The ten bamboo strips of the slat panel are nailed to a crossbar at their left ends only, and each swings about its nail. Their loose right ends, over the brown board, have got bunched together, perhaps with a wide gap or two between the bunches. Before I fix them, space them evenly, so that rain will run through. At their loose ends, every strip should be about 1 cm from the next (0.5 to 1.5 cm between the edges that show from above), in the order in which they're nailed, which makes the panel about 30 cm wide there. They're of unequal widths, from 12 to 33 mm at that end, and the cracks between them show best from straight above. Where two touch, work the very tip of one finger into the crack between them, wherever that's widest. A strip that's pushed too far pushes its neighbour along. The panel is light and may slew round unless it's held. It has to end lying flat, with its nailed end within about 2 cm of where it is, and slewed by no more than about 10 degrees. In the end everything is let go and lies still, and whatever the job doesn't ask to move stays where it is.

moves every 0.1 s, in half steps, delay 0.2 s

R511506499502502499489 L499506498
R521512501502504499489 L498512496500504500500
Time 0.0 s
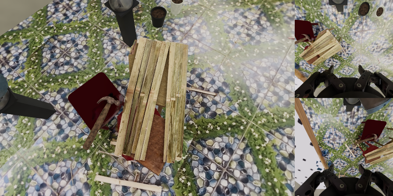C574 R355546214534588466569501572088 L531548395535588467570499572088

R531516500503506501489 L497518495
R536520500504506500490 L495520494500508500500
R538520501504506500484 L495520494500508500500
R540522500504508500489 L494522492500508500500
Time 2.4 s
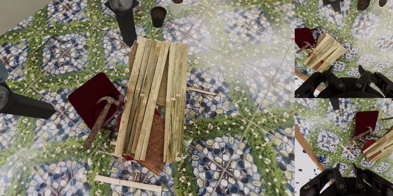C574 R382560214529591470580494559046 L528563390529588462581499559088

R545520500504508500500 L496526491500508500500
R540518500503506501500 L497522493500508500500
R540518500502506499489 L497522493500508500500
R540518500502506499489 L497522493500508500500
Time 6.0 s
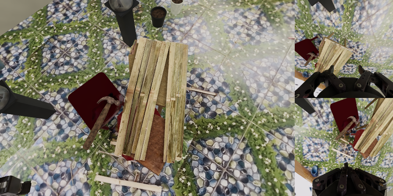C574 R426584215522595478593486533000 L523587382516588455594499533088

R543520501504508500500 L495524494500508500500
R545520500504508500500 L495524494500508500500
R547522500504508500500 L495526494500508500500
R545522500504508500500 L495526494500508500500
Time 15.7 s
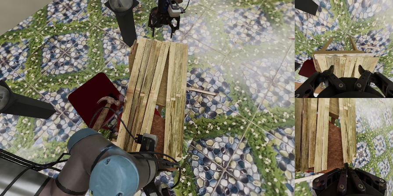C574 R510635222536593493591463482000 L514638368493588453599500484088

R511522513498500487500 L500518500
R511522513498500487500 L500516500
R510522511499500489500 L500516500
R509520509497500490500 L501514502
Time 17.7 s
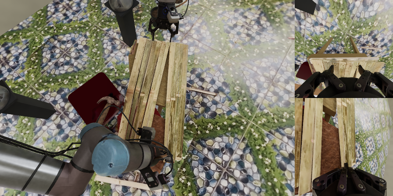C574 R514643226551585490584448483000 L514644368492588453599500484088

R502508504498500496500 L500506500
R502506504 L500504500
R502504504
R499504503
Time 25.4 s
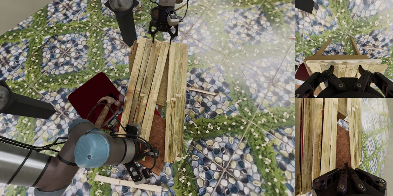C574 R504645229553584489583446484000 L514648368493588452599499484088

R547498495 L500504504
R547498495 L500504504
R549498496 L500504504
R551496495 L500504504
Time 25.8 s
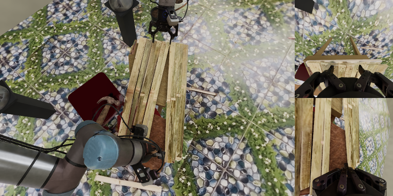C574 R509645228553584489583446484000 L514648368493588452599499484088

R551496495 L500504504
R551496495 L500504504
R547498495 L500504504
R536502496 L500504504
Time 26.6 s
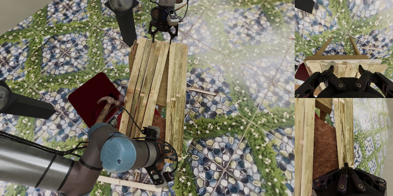C574 R520645227553584489583446484000 L514648368493588452599499484088

R503508501 L500504504
R488504503 L500504504
R476504505 L500504504
R465504506 L500504504
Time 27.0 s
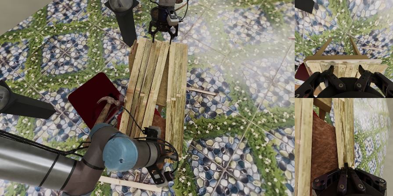C574 R520647227553584489583446484000 L514648368493588452599499484088

R457504508 L499504503
R453504508 L500504504
R450502507 L500504504
R450502507 L500504504
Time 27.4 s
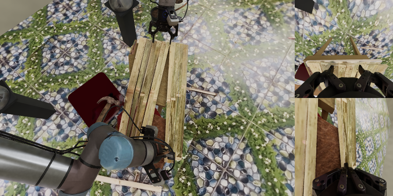C574 R517647227553584489582446484000 L514648368493588452599499484088

R500500500 L500504504
R500500500 L500504504
R517500498 L500504504
R517500498 L500504504
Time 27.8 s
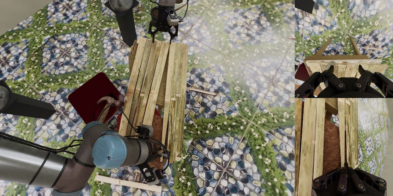C574 R514647228553584489582446484000 L514648368493588452599499484088

R515498499 L500504504
R511498499 L500504504
R506496499 L500504504
R504496500 L500504504
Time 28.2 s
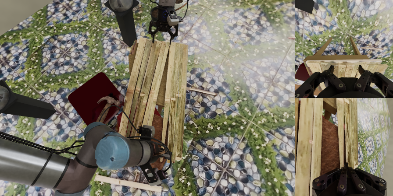C574 R515647228553584489583446484000 L514648368493588452599499484088

R503496501 L500504504
R503496501 L500504504
L500504504
L500504504
L500504504
L500504504
L500504504
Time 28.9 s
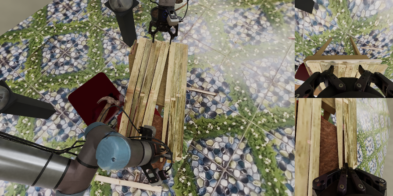C574 R516647228553584489583446484000 L514648368493588452599499484088

R500504500 L500504504
R500506500 L500504504
R500506500 L500504504
R500508500 L500504504
R489506501 L500504504
R481504502 L500504504
R481504502 L500504504
R477498502 L500504504
R476496501 L500504504
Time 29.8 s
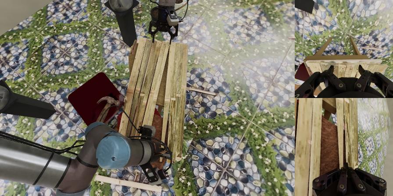C574 R515648228553584489583446484000 L514648368493588452599499484088

R476496501 L500504504
R476496501 L500504504
R476496501 L500504504
R478496500 L500504504
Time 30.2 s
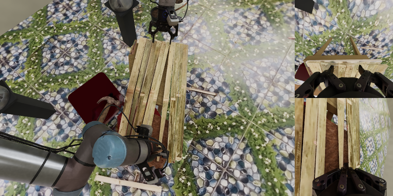C574 R513648228553584489583446484000 L514648368493588452599499484088

R479496499 L500504504
R481496498 L500504504
R482496500 L500504504
R484496499 L500504504
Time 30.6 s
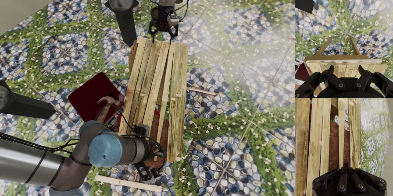C574 R510648229553584489583446484000 L514648368493588452599499484088

R484496499 L500504504
R486496498 L500504504
R487496500 L500504504
R488496499 L500504504
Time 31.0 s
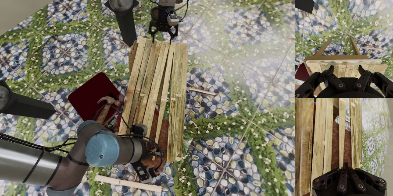C574 R508648229553584489583446484000 L514648368493588452599499484088

R490496498 L500504504
R490496498 L500504504
R490496498 L500504504
R490496498 L500504504
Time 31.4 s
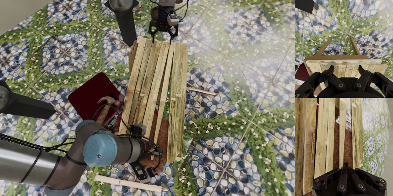C574 R507648229553584489583446484000 L514648368493588452599499484088

R490496498 L500504504
R490496498 L500504504
R490496498 L500504504
R490496498 L500504504
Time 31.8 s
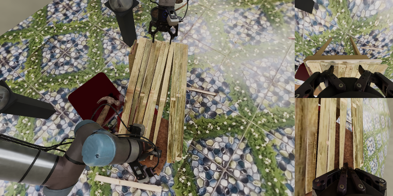C574 R506648229553584489583446484000 L514648368493588452599499484088

R491496500 L500504504
R493496499 L500504504
R495496498 L500504504
R496496497 L500504504
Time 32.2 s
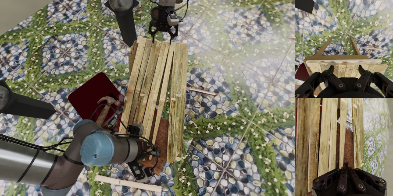C574 R505648229553584489583446484000 L514648368493588452599499484088

R496496497 L500504504
R496496497 L500504504
R499496498 L500504504
L500504504
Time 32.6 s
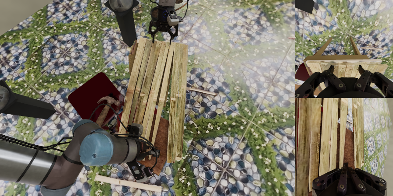C574 R504648229553584489583446484000 L514648368493588452599499484088

L500504504
L500504504
L500504504
L500504504
L500504504
L500504504
L500504504
R506490499 L500504504
R511480499 L500504504
R515472499 L500504504
R526474498 L500504504
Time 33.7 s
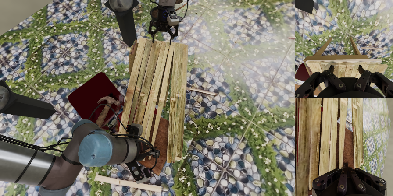C574 R504647229553584489582446484000 L514648368493588452599499484088

R534478497 L500504504
R540486496 L500504504
R544496494 L500504504
R545506496 L500504504
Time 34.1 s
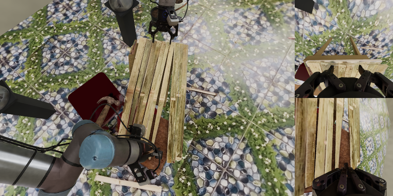C574 R507644229553584489582446484000 L514648368493588452599499484088

R547506495 L500504504
R547506495 L500504504
R547506495 L500504504
R548506494 L500504504
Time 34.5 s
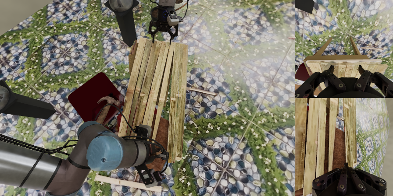C574 R513643228553584489582446484000 L514648368493588452599499484088

R548508494 L500504504
R548508494 L500504504
R548508494 L500504504
R547508495 L500504504
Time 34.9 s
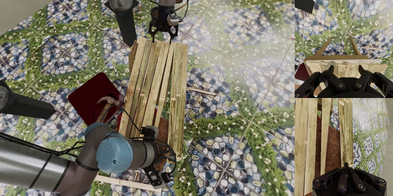C574 R519643227553584489582446484000 L514648368493588452599499484088

R547508495 L500504504
R547508495 L500504504
R547508495 L500504504
R548508494 L499504503
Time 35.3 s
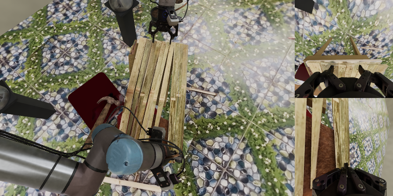C574 R525643226553584489582446484000 L514648368493588452599499484088

R548508494 L500504504
R549508496 L500504504
R549508496 L500504504
R547508497 L500504504
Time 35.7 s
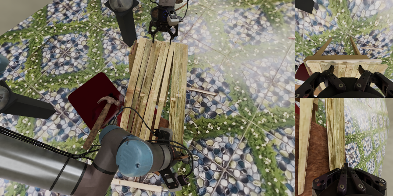C574 R531643225553584489582446484000 L514648368493588452599499484088

R534516497 L500504504
R523526498 L500504504
R513532498 L500504504
R505534502 L500504504
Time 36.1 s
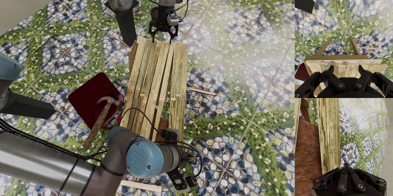C574 R536643224553584489582446484000 L514648368493588452599499484088

R493528503 L500504504
R480522505 L500504504
R470516506 L500504504
R465510506 L500504504
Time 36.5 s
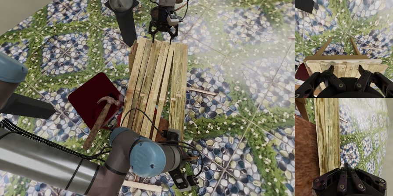C574 R537646224553584489582446484000 L514648368493588452599499484088

R470498503 L500504504
R470500501 L500504504
R472502502 L500504504
R472502502 L500504504
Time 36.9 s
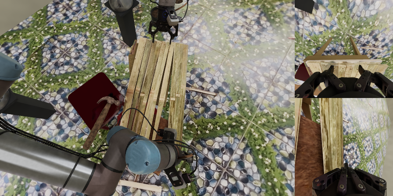C574 R534648225553584489583446484000 L514648368493588452599499484088

R474502502 L500504504
R474500502 L500504504
R475500503 L500504504
R477500502 L500504504
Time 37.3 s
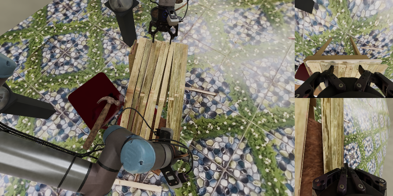C574 R531648226553584489582446484000 L514648368493588452599499484088

R479500502 L500504504
R481500502 L499504503
R483500502 L500504504
R485500501 L499504503
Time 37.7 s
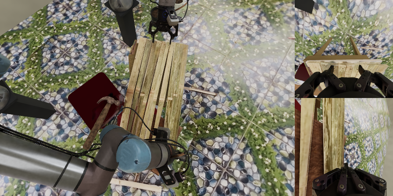C574 R528648226553584489583446484000 L514648368493588452599499484088

R485500501 L500504504
R487500500 L500504504
R488502499 L500504504
R489502501 L500504504
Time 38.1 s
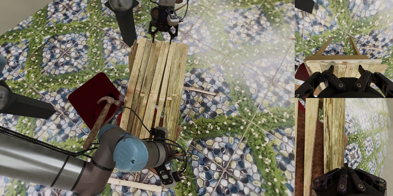C574 R526648226553584489583446484000 L514648368493588452599499484088

R489502501 L500504504
R489502501 L500504504
R489500501 L500504504
R489500501 L500504504
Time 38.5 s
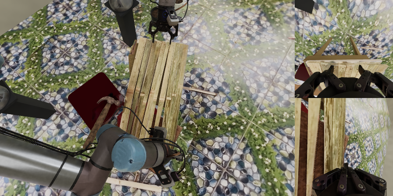C574 R525648226553584489582446484000 L514648368493588452599499484088

R489500501 L500504504
R489500501 L500504504
R489500501 L500504504
R489500501 L500504504
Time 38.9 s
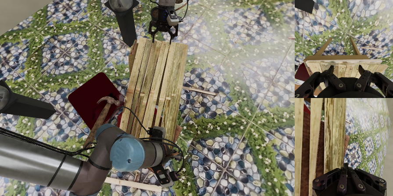C574 R524648227553584489583446484000 L514648368493588452599499484088

R491500500 L500504504
R493500499 L500504504
R495502498 L500504504
R495502498 L500504504
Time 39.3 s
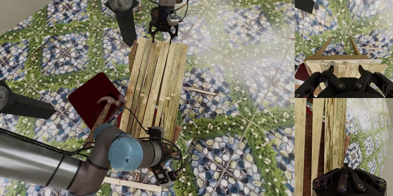C574 R523648227553584489583446484000 L514648368493588452599499484088

L500504504
L500504504
L500504504
L500504504
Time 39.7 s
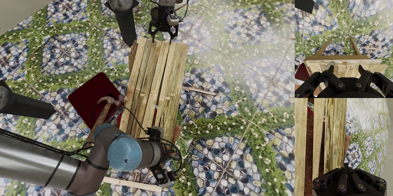C574 R523648227553584489583446484000 L514648368493588452599499484088

L500504504
L500504504
L500504504
L500504504
L500504504
L500504504
R503488501 L500504504
R504476500 L500504504
R498474501 L500504504
R490474503 L500504504
R484480503 L500504504
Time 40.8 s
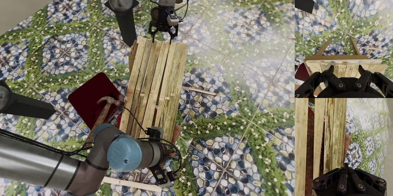C574 R522647226553584489583446484000 L514648368493588452599499484088

R478488504 L500504504
R475492503 L500504504
R477494502 L500504504
R477498502 L500504504
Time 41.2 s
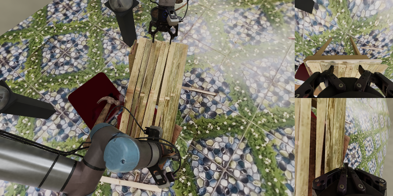C574 R521645227553584489583446484000 L514648368493588452599499484088

R479500503 L500504504
R481500502 L500504504
R483500502 L500504504
R485500501 L500504504
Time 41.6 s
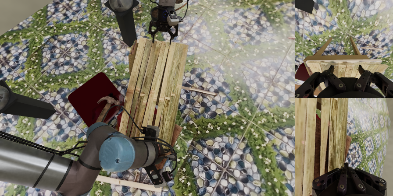C574 R518645227553584489583446484000 L514648368493588452599499484088

R487500500 L500504504
R489502501 L500504504
R489502501 L500504504
R492502502 L500504504
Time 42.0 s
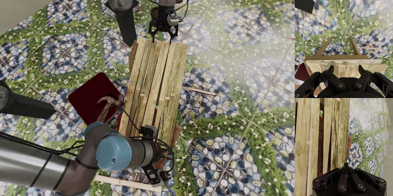C574 R517645228553584489583446484000 L514648368493588452599499484088

R496504500 L500504504
R497504499 L500504504
R497506499 L500504504
R499506498 L500504504
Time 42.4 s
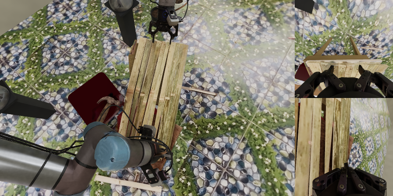C574 R516645228553584489583446484000 L514648368493588452599499484088

R498508501 L500504504
R498508501 L500504504
R498512501 L499504503
R498512501 L499504503
